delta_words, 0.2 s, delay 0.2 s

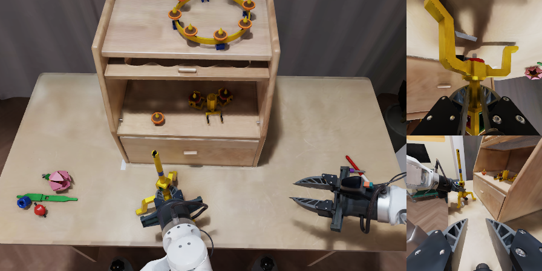R 215 695 270, -86 42 30, 33 0 94, 35. L -98 759 303, -31 51 81, -93 0 -35, 18. Camera 861, 0 85 52, 100 0 0

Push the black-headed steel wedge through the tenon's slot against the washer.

R right 0 tipaway 0 open 1 L down 9 near 1 tipaway 0 close 18
